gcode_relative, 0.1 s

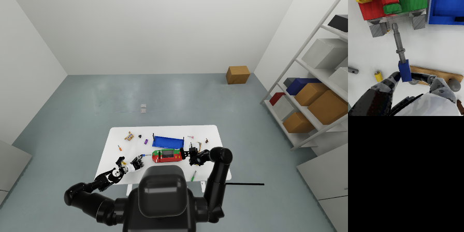R 416 -226 81, -2 0 -100, 99 -14 -2, 15, tips -1 129 191, -1 166 211, -15 121 160, -37 126 155, -59 132 151. L 397 190 76, 77 -61 19, 15 -12 -98, 15, tips 6 110 200, 7 160 212, 18 115 159, 40 119 155, 62 123 151. Camera -51 -45 1141, 63 -3 -77, -3 -100 2

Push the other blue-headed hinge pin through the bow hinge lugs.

T1 G91 G1 X-0.3 Y1.0 Z-0.4 A0.0 B0.0 C0.0 S0.0
T2 G91 G1 X-0.2 Y-0.4 Z0.1 A0.0 B0.0 C0.0 S0.0
